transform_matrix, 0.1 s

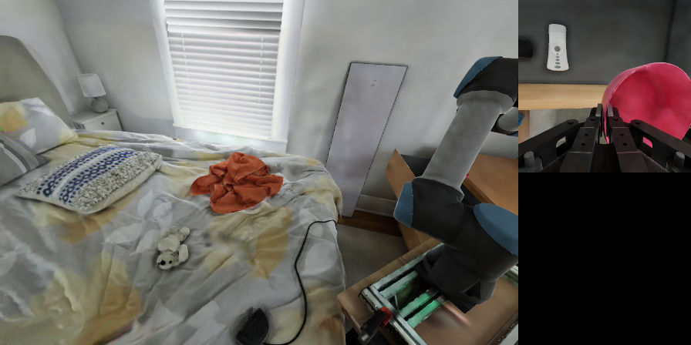R 345 -604 158, -20 14 -97, -81 53 24, 4. Camera -46 660 695, 74 -37 -56, -43 -90 3
matrix: -0.548 -0.812 -0.198 0.345 -0.836 0.530 0.142 -0.604 -0.010 0.243 -0.970 0.158; gripper: 0.004

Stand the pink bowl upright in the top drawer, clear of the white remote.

matrix: -0.599 -0.776 -0.198 0.308 -0.801 0.575 0.167 -0.653 -0.016 0.259 -0.966 0.116; gripper: 0.000
